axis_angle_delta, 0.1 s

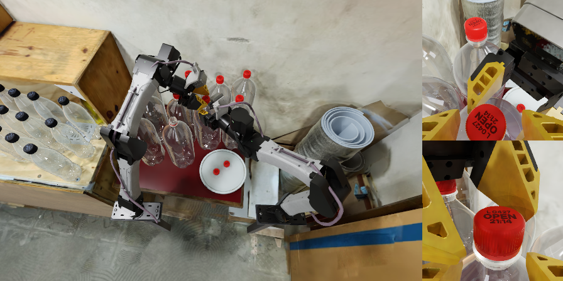R 339 16 309, 74 66 -9, 67 -74 7, 49. L 345 24 348, -9 -86 -50, -100 9 2, 49. Camera -145 -4 913, 49 0 -87, 2 -100 1

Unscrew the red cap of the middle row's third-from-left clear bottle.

right position: 0.0 -0.1 -0.4; rotation: -0.69 0.72 -0.11 1.3; gripper: 4.8
left position: 0.0 0.0 0.0; gripper: 4.2
